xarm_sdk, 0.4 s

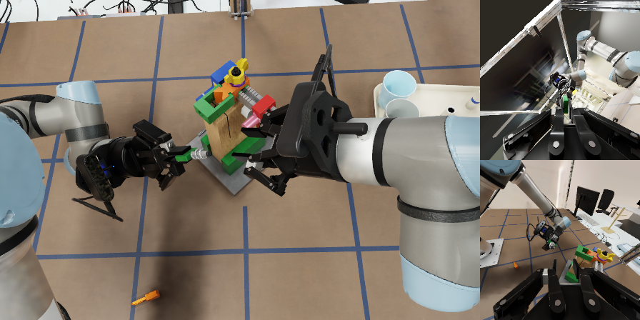R 416 -13 324, 36 75 -56, 93 -35 12, 37. L 418 84 294, -25 -81 54, -66 -26 -70, 11. Camera 170 -22 809, 41 3 -91, -2 -100 -4
right.set_servo_cartesian([416.1, -13.2, 323.7, 167.5, -54.9, 79.7])
right.set_gripper_position(361)
left.set_servo_cartesian([417.8, 84.4, 293.7, -52.7, -27.9, 143.3])
left.set_gripper_position(102)

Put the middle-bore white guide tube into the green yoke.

right.set_servo_cartesian([526.3, -110.0, 255.8, 142.7, -18.0, 120.9])
right.set_gripper_position(363)
left.set_servo_cartesian([425.9, 93.7, 283.6, 4.8, -53.3, 84.0])
left.set_gripper_position(0)
